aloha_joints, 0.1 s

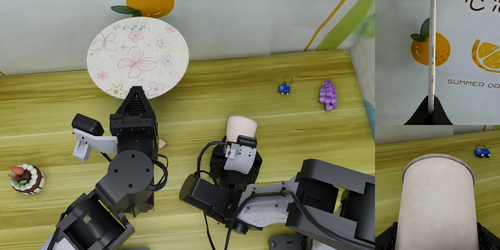R joints 64 99 25 5 68 67, 247 -89 31, 89 -29 -34, -31 -95 0, 62. L joints -48 41 33 2 -47 -94, 268 115 289, 100 -3 -8, 8 -1 100, 3. Camera -10 52 834, 36 -3 -93, -8 -100 0
[-0.844, 0.720, 0.573, 0.037, -0.816, -1.649, 0.03, 1.116, 1.720, 0.441, 0.090, 1.185, 1.163, 0.66]

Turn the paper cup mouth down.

[-0.844, 0.720, 0.573, 0.037, -0.816, -1.649, 0.00, 1.091, 1.637, 0.477, -0.052, 1.112, 1.167, 0.65]
